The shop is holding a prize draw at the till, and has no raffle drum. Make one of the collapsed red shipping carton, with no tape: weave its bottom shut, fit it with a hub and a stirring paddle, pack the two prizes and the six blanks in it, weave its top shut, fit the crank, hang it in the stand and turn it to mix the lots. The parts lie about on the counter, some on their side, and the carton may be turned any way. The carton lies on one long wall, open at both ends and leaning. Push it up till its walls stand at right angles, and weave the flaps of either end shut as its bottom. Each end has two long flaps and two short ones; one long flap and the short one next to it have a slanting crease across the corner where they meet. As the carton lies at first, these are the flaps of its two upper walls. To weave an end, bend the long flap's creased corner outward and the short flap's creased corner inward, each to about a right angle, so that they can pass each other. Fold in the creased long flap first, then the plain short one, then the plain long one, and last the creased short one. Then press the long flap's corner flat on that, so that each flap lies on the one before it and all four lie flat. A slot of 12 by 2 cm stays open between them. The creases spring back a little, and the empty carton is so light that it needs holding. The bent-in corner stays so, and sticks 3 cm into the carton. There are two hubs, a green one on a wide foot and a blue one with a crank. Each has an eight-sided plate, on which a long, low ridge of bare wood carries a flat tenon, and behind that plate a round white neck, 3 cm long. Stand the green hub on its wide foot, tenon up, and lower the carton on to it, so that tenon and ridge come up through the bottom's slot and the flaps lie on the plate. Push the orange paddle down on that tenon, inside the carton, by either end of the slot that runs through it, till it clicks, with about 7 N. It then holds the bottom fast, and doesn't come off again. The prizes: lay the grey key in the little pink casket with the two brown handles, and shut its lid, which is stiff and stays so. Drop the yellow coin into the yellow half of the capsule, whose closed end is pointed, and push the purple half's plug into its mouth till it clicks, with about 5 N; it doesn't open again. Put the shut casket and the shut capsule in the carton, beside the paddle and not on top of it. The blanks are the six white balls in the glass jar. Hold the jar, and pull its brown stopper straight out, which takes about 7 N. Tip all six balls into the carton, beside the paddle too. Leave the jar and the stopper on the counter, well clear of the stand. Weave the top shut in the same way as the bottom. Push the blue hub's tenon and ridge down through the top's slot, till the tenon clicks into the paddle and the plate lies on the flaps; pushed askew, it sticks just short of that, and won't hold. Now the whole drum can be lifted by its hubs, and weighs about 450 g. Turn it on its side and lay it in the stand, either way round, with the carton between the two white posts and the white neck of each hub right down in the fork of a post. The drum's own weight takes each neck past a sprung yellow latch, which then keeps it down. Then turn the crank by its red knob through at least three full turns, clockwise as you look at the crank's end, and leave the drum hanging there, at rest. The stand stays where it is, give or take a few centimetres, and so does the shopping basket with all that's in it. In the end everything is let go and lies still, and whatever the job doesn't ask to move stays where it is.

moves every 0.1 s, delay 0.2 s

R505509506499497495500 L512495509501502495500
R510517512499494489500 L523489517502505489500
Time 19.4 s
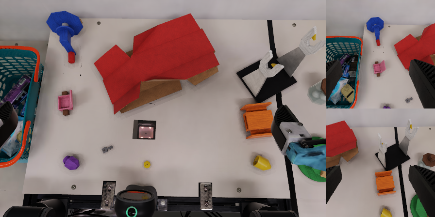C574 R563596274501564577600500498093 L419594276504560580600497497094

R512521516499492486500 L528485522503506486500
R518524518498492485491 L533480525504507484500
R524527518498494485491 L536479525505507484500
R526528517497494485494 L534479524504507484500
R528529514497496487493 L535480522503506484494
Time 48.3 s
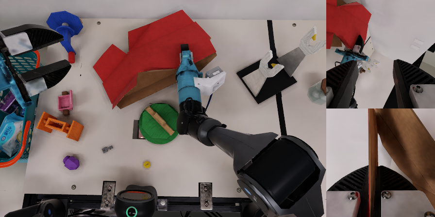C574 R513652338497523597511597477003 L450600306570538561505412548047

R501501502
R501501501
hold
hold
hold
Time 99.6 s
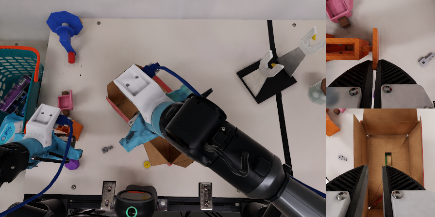C574 R488625283467588533572502569018 L431662272510594533596500471005

R492520518501499503500 L500480501
R489521516 L500487501
R488519514501500503500 L500492501
R489514512501500503500 L500492501
R491509509501500502500 L500492501
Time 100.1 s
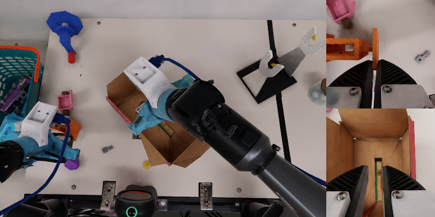C574 R489635291466588533572502570018 L431658272510594531596500471005

R493506507 L500492502
R495504505501501501500 L500494502
R496502505 L500497501
R495501504500501501500
R496500504
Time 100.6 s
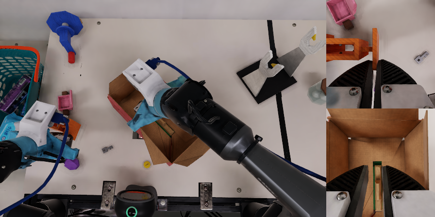C574 R487643294467589532572502570018 L431656272510594532596500471005

R496500504
R496499505501501501500
R496497505
R497494504
R497490504
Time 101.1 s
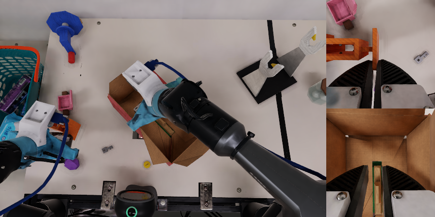C574 R487647294469590530572502570018 L431656272510594533596500471005

R496489504502501502500
R497489504502501502500
R496489504502501503500
R496489503502500503500
R497491502
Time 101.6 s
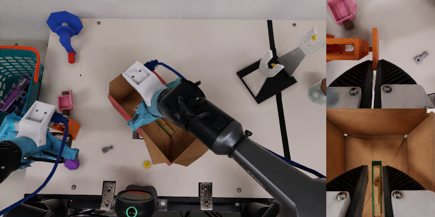C574 R487647294469590530572501569018 L431656272510594533596500471005

R498492502
R499494501
R499495500
R499497500
hold
